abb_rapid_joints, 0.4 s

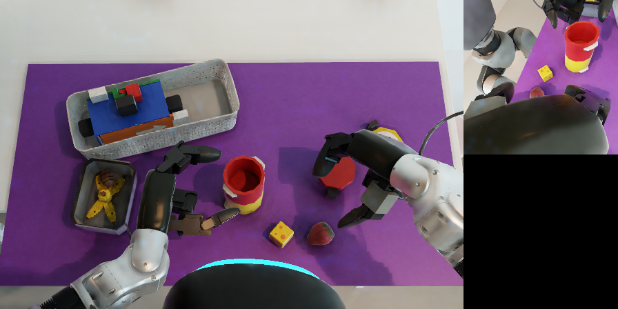R joints -33 -58 40 -17 13 38 26, 261 -94 107, -44 63 -63, 89 41 -22, 68, tips -32 42 137, -35 122 128, -56 41 57. L joints -4 43 -45 -20 -35 9 46, 270 49 108, 37 -92 -14, 92 38 -3, 69, tips 10 43 133, 9 124 137, 44 42 57. Camera 13 6 855, 37 4 -93, 8 -100 -1
T_ROB_R: MoveAbsJ [-32.6,-58.4,40.4,-16.8,12.7,38.0,25.8], vmax, fine, tool0;
T_ROB_R: g_MoveTo 67.9;
T_ROB_R: Set_thumb [-32.4,42.0,136.7];
T_ROB_R: Set_index [-35.4,121.7,128.1];
T_ROB_R: Set_middle [-56.4,40.5,56.8];
T_ROB_L: MoveAbsJ [-3.6,42.5,-44.9,-20.0,-35.0,9.5,45.6], vmax, fine, tool0;
T_ROB_L: g_MoveTo 69.3;
T_ROB_L: Set_thumb [9.6,42.8,133.4];
T_ROB_L: Set_index [8.5,123.7,136.8];
T_ROB_L: Set_middle [43.5,42.3,57.2];

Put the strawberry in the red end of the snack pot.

T_ROB_R: MoveAbsJ [-27.5,-61.5,59.8,-33.3,-18.8,42.8,8.0], vmax, fine, tool0;
T_ROB_R: g_MoveTo 55.8;
T_ROB_R: Set_thumb [-32.1,46.2,136.8];
T_ROB_R: Set_index [-34.6,118.4,128.4];
T_ROB_L: MoveAbsJ [-3.5,42.4,-44.3,-20.2,-35.4,9.7,45.8], vmax, fine, tool0;
T_ROB_L: g_MoveTo 75.3;
T_ROB_L: Set_thumb [9.3,43.5,133.5];
T_ROB_L: Set_index [8.4,123.0,136.8];
T_ROB_L: Set_middle [43.5,42.3,57.1];
